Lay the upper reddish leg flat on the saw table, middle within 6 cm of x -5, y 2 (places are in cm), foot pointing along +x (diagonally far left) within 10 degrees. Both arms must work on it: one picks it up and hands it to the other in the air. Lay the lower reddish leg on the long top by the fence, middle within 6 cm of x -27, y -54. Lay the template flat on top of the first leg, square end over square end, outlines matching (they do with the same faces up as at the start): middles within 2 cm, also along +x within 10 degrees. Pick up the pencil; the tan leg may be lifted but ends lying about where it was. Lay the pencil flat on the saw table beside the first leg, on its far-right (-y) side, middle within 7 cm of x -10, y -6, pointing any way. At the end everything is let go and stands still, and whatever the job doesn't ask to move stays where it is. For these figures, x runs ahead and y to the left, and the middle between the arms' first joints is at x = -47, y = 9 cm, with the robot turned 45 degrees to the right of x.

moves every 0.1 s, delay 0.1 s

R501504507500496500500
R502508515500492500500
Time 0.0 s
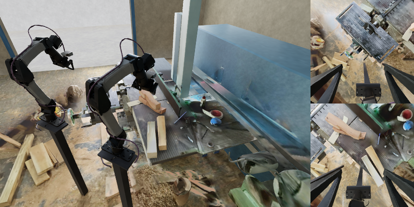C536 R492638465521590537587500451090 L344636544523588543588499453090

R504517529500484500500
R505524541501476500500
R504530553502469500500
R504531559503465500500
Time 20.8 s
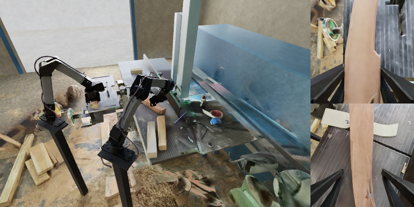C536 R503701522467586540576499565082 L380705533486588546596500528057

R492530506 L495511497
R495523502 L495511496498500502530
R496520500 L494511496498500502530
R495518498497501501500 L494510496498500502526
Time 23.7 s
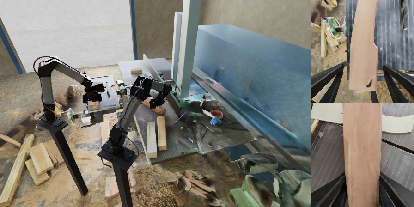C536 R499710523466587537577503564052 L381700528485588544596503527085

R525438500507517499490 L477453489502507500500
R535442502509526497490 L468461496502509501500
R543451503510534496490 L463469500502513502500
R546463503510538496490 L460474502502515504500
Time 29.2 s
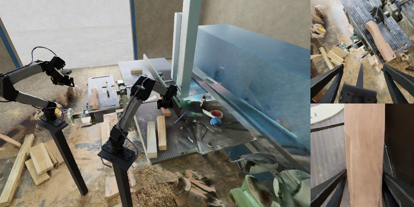C536 R521709520496587549600501507067 L342663528514585550596500474085

R499441478502501499500
R481457489501507501500
R465473498500514502500
R449487508499523503507
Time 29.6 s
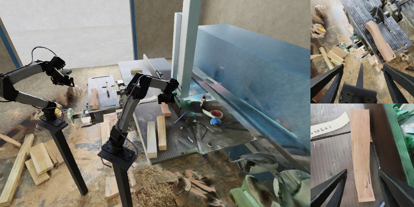C536 R523695515500586551600498504067 L342663528514585550596500474085

R442490519500530501507
R446487524503535499507
R455483524505539498500
R462481522506541497505
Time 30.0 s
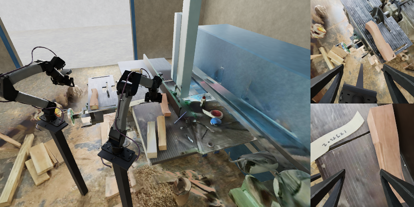C536 R498695520507589545599500484076 L342663528514585550596500474085

R464482521506543497500
R461484519505543497506
R459484519505544497500
R461487519504544497505
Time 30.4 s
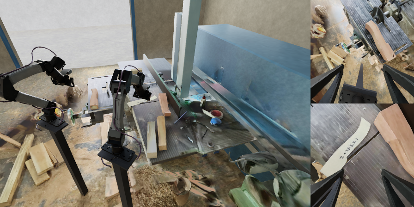C536 R480692529524587542588499453083 L342663528514585550596500474085

R462497514501544498500
R472504504498539498500
R480505497497534498500
R492503491497528497500
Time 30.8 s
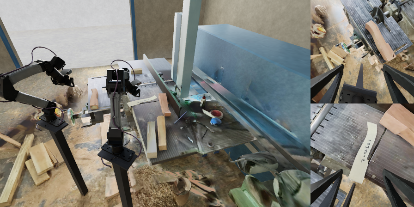C536 R462690539536586536569502428086 L342663528514585550596500474085

R497501490498522497500
R502501489497517496500
R502501491497513496500
R503501493497509496500
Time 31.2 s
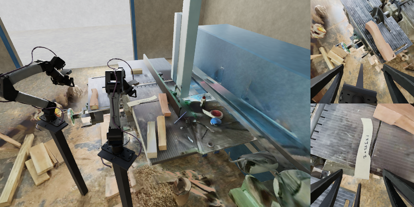C536 R459690539542586529555501416086 L342663528514585550596500474085

R505501492498506496500
R507501492498505496500
R508501493498504496500
R507501493498503496500
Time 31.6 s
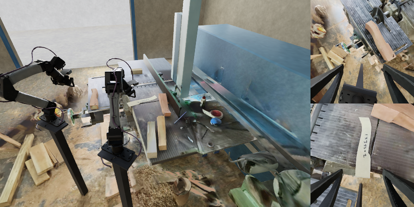C536 R458690539543586527551501414086 L342663527514585550596500474085

R507501494498503496500
R506501495498502497500
R504501496498502498500
R502502498
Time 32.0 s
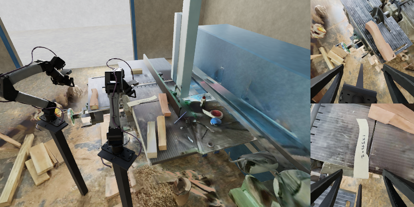C536 R459689538545586525549499413086 L342663527514585550596500474085

R501501499
R501500501
R500498502
R500498503
